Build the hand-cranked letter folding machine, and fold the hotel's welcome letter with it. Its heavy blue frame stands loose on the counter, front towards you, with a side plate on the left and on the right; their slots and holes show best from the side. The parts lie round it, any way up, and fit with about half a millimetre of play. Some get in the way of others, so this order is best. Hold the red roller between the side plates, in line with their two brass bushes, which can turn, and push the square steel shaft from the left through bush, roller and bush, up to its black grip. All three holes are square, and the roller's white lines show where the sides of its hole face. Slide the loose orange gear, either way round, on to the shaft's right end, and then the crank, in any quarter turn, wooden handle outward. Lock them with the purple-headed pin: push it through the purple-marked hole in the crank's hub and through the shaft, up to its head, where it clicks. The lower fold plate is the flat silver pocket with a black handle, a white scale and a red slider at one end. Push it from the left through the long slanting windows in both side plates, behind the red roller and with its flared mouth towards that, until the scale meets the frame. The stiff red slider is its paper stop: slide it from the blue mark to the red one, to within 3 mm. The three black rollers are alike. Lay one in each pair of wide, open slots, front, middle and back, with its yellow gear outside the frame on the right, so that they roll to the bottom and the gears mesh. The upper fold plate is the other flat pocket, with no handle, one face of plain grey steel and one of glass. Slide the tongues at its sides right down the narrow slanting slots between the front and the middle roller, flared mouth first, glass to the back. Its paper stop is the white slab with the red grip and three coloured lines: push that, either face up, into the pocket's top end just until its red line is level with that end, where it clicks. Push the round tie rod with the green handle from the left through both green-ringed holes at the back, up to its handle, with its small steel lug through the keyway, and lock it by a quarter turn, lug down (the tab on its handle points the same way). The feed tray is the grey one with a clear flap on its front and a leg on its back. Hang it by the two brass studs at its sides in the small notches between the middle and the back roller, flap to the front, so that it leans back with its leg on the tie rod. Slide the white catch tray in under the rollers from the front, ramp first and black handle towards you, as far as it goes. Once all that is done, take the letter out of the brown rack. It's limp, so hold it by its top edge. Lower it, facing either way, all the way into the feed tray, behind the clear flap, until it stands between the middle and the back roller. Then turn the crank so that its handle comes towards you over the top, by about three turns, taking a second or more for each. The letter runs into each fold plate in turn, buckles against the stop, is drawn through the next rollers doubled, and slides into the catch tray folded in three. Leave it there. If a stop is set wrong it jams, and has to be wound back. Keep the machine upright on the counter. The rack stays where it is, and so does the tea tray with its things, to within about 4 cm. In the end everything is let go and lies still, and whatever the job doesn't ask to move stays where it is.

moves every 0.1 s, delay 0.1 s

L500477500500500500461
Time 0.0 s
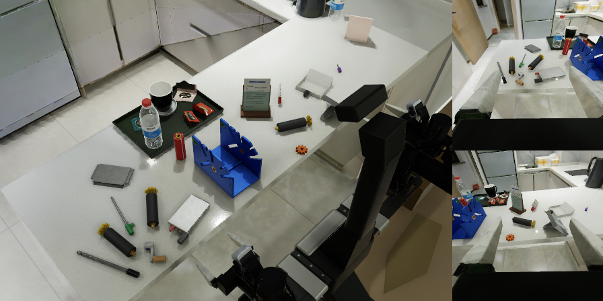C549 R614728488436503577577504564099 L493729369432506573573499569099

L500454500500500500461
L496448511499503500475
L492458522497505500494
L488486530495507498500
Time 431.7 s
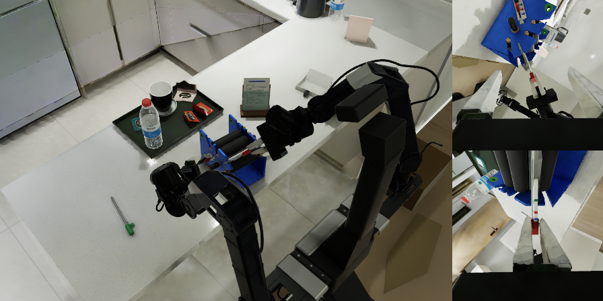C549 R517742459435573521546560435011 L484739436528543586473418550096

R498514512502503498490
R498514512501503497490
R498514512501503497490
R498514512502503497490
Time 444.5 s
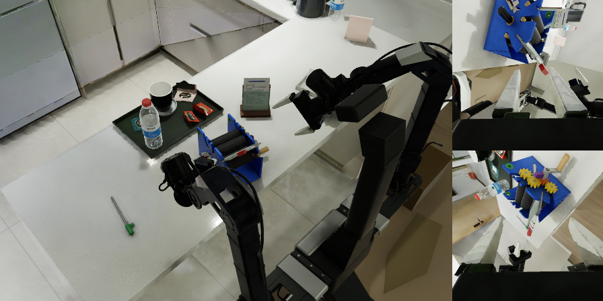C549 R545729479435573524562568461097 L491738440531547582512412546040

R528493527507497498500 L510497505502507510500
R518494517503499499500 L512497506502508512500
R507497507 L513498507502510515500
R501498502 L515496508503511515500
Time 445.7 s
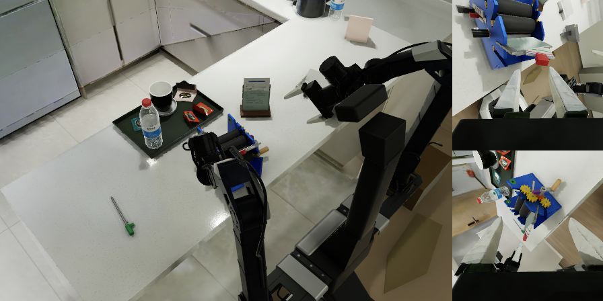C549 R553727488436572526565569468097 L505736448531559575575437519040

L506499503501504505500
L506500503501503505500
L507500504501505507500
L509499504501506508500
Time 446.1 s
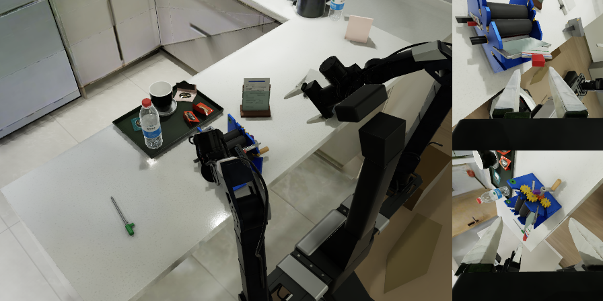C549 R553727488436572526565569468097 L507735449530560574581443513040

L508499504501505508500
L506500502500503504500
L503500501
hold
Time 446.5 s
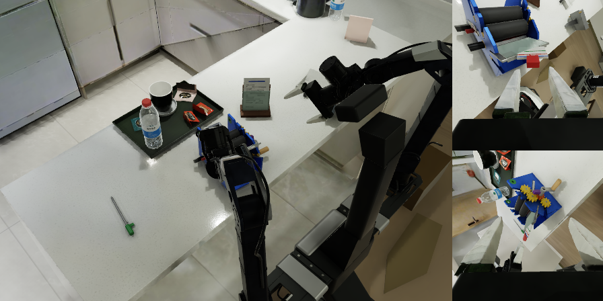C549 R553727488436572526565569468097 L509735450529561574585448509040

hold
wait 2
L504507507
L506512512500501501500
L507514513
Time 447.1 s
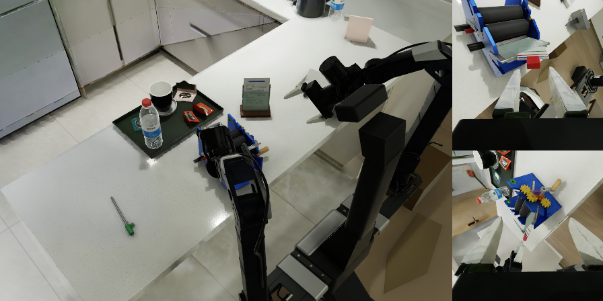C549 R553727488436572526565569468097 L509736451529562573586449509040

L505512511
L504506508
L503505506
L503504506
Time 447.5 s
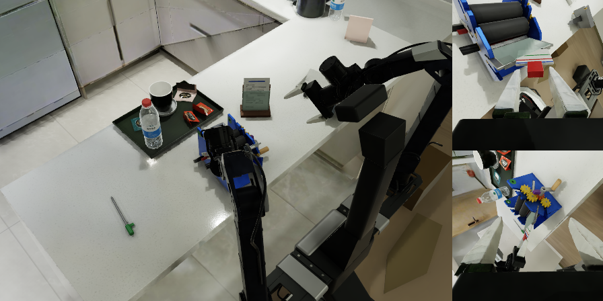C549 R553727488436572526565569468097 L511741455529562572586449509040

L503504506
L503504506
L503504506
L503504506
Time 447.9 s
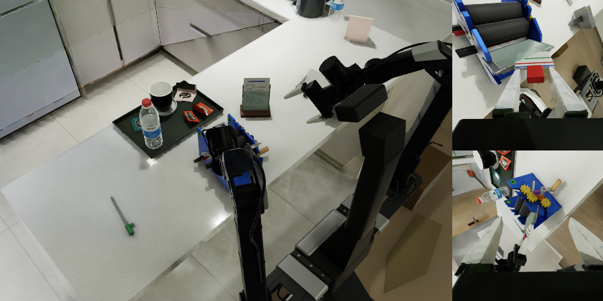C549 R553727488436572526565569468097 L512742457529562573586449509040

L502503504
L501501502
hold
L500498501
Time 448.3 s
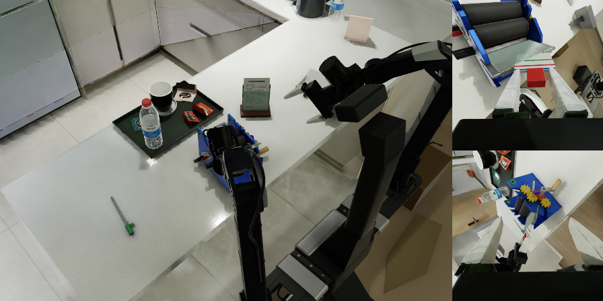C549 R553727488436572526565569468097 L512743458529562572586449509040

hold
hold
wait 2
L500500500500500501469
L500500500500500501469
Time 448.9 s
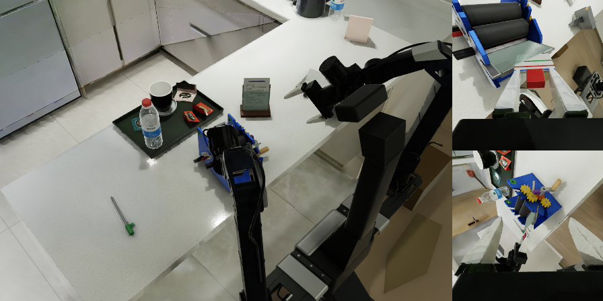C549 R553727488436572526565569468097 L512743458529562573586449509033

L501500500500500500483
L499500500500500500488
L499500500500500500488
L499500500500500500488
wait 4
L502495497
L504491494
L506487492498497504490
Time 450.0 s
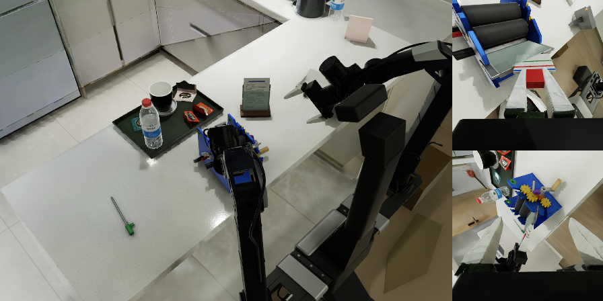C549 R553727488436572526565569468097 L513742457529562573586450509022

L509485492495493508490
L512485495493492511490
L512486497493491513490
L510491500492490513490
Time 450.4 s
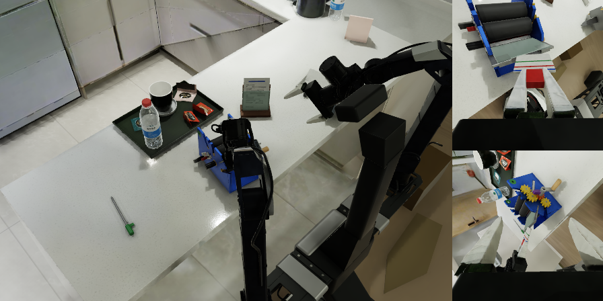C549 R553727488436572526565569468097 L515738455508573568590465526022

L510495502492490513490
L508498504491490513490
L509503504490490513490
L508502505491490513490
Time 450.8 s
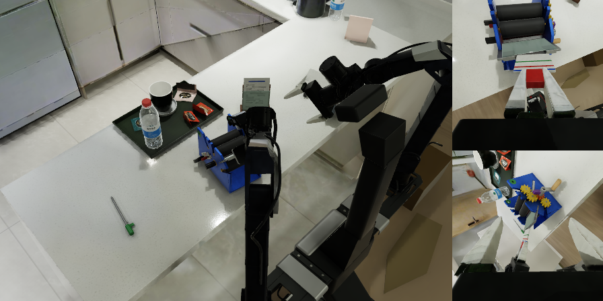C549 R553727488436572526565569468097 L516736455482580558588487545022

L508502506491490513490
L506501504495495507490
L505501503
hold
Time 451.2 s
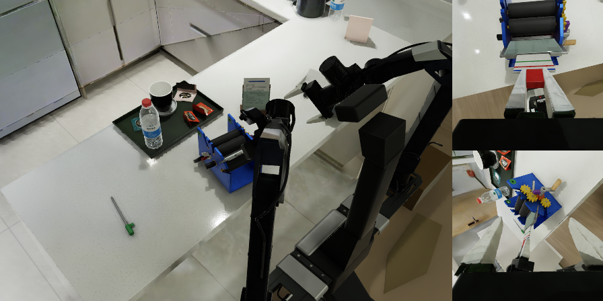C549 R553727488436572526565569468097 L518737457469581550585500553022

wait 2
L500501500
L500502501500499500490
L500504502
L499504502
L499506502
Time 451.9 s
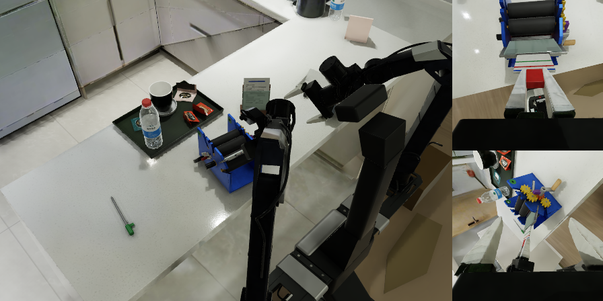C549 R553727488436572526565569468097 L518737457469581550585500553022

L498506502
L497507503
L496508503
L497507502
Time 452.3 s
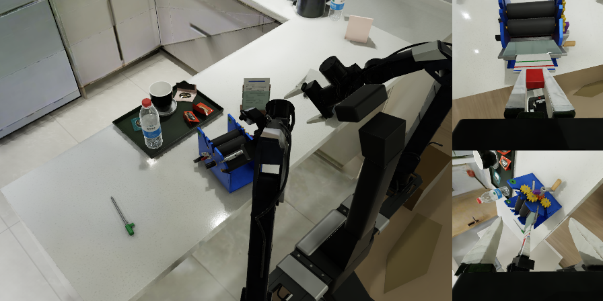C549 R553727488436572526565569468097 L518738458469581550585500553022

L498505501
L498503500
L498502500
L499502500
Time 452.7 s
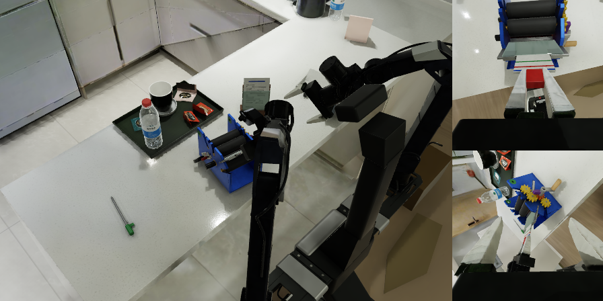C549 R553727488436572526565569468097 L518739458469581550585500553022

L499502500
L499502500
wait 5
L499503502
L499505503
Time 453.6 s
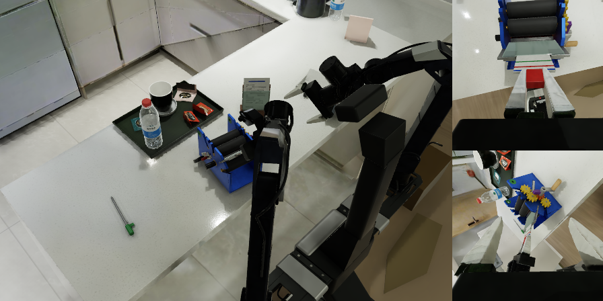C549 R553727488436572526565569468097 L517740458468581550585500553022

L499506504
L498506504
L498506504
L499506504
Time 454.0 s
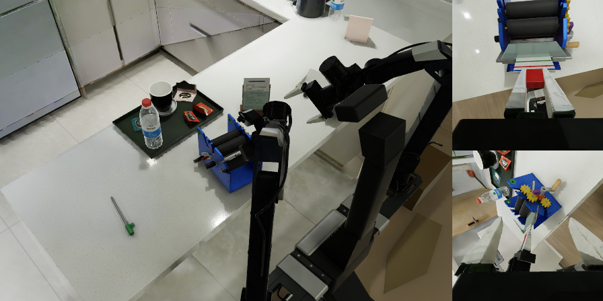C549 R553727488436572526565569468097 L517742460468581550585501553022

L499505503
L499505503
L499503502
hold
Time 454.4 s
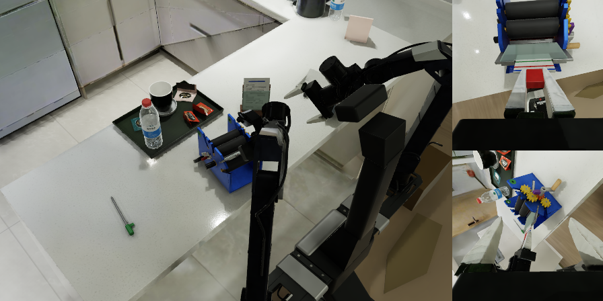C549 R553727488436572526565569468097 L516743460468581550584500554022

hold
L499504502
L498506503
L498506503
L498506503
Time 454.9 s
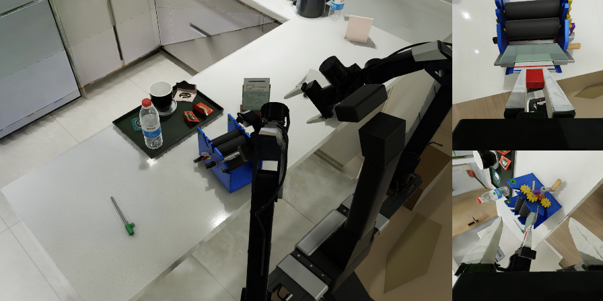C549 R553727488436572526565569468097 L516744461468581550585500553022

L498505503
L498506503
L498505503
L499503501
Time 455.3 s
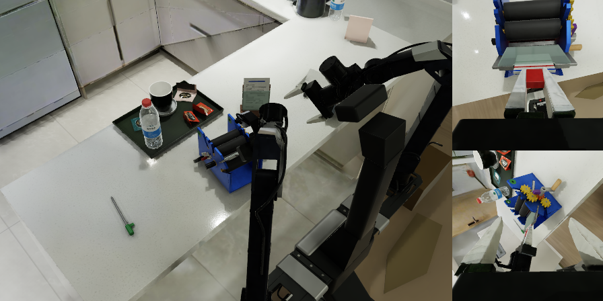C549 R553727488436572526565569468097 L515746462468581550584500553022

hold
hold
hold
L500500500500500500514
L500500500500500500512
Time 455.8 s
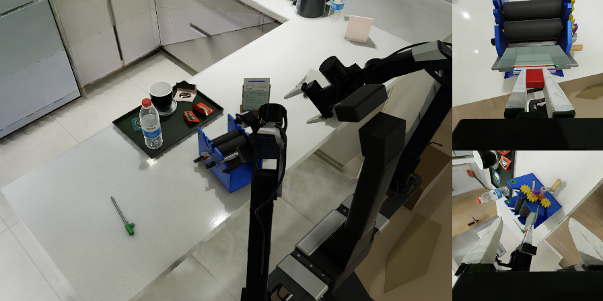C549 R553727488436572526565569468097 L515746462468581550585500553023

L500500500500500500508
hold
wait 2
L505490494
L508479488
